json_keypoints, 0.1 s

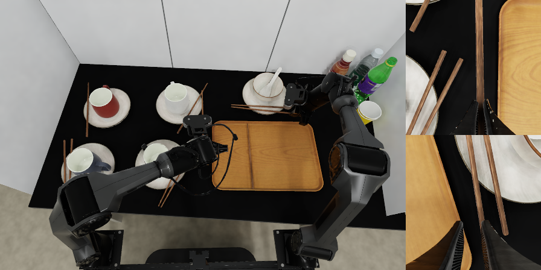R 440 -339 75, 21 19 -96, 96 -25 16, 16. L 281 -15 105, 39 -3 -92, 2 -100 4, 5. Camera -25 -16 832, 44 0 -90, 0 -100 0
{"right": {"points": [414.8, -361.9, 190.6, 422.5, -335.0, 72.5, 456.8, -343.9, 78.2]}, "left": {"points": [234.4, -11.5, 215.5, 281.2, -27.2, 105.4, 280.6, -2.2, 104.4]}}

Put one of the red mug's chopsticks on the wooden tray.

{"right": {"points": [428.6, -374.0, 180.5, 432.6, -343.7, 63.1, 467.5, -348.6, 68.4]}, "left": {"points": [212.0, -42.3, 203.7, 257.9, -56.7, 93.3, 257.3, -36.8, 92.3]}}
